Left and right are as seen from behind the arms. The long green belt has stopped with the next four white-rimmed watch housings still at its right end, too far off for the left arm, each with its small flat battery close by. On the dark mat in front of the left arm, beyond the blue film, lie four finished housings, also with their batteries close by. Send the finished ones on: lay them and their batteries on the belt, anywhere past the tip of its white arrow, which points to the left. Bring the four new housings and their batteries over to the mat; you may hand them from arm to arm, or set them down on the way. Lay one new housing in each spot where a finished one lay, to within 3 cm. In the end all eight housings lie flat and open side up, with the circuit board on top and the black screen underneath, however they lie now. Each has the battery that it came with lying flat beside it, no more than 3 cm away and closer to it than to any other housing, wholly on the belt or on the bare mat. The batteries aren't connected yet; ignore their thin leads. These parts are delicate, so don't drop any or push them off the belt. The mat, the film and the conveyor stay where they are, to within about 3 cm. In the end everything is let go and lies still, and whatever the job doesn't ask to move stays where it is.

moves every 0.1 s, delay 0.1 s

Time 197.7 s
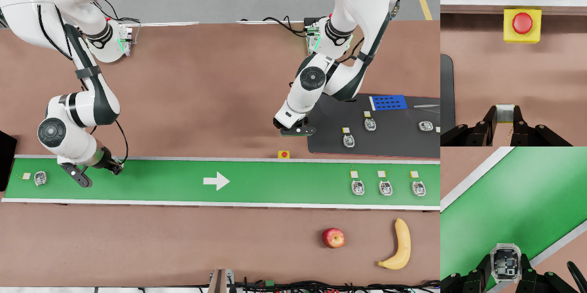C570 R400732315502600504422499563041e376610417 L563748354501600499400501499024e609601429

R539498520497494503490 L547492507
R538498520496495503490 L546492507
R539497519496495503490 L546492507
R540497520496495502490 L546492507
R539497519497494502490 L544493507
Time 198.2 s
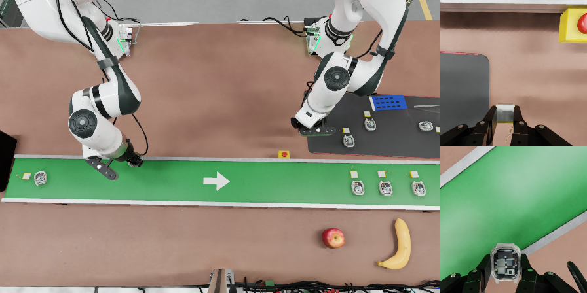C570 R417733321501600504417499556041e380609419 L580748354501600500400501499024e614598432

R539497519496494502490 L545493507
R539498518496494503490 L545493507
R539498516496495503490 L544493507
R540498516496494502490 L544492506
R542498514496494502490 L544492506
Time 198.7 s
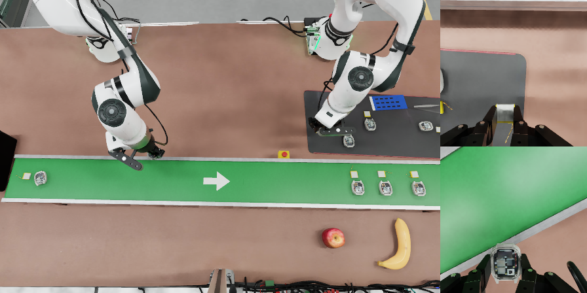C570 R433733328501600504412499548041e385609421 L596748354501600500400501500024e618597434

R541499511496494502490 L543492506
R542500510496495502490 L543492506
R544502510497495502490 L544493507
R543503509497495502490 L542493506
R544504509497494503490 L543493506
